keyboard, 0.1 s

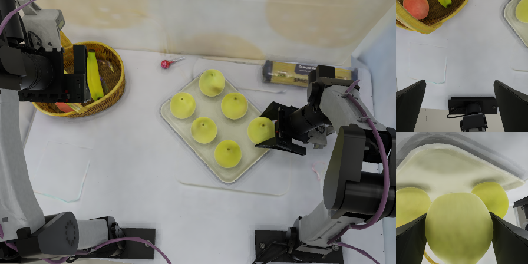R 131 817 281, -50 86 -6, -8 -11 -99, 71. L -289 573 286, 3 89 45, 100 -1 -5, 87. Camera 885, -4 94 33, 100 5 0

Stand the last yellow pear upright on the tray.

R> a2 f5 w3 e1 j1 x40
